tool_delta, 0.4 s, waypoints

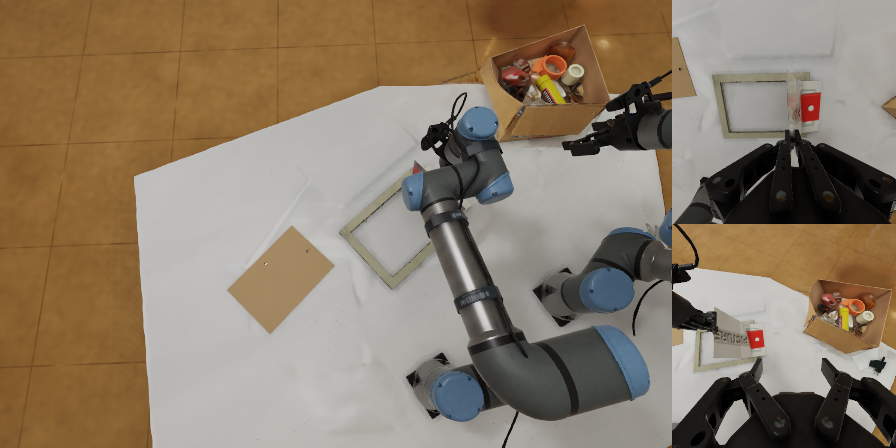R 577 841 450, -24 88 41, 85 -1 53, 88. L 290 1012 406, 1 100 0, 75 0 66, 9. Camera 1265, -1 96 27, 100 1 0

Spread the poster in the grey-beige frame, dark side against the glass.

L501414549500501500491
